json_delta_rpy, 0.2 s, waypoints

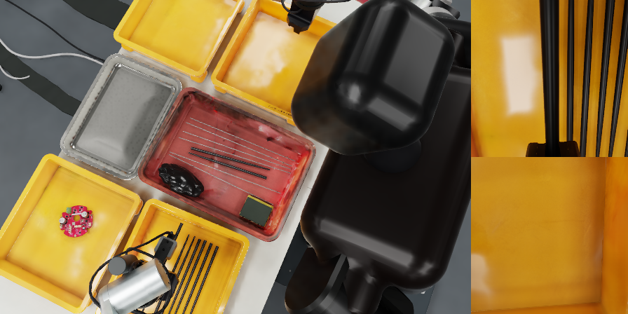R 252 -424 156, -1 -3 -100, -9 -100 3, 45. L 310 359 107, 2 -1 -100, -100 -4 -2, 6. Camera 166 204 1104, 9 -20 -97, -91 -42 0

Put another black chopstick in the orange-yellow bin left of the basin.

{"left": {"position": {"x": -3.2, "y": 22.2, "z": -48.5}, "rotation": {"roll": 0.2, "pitch": 0.5, "yaw": 0.4}, "grip": 0.00}}
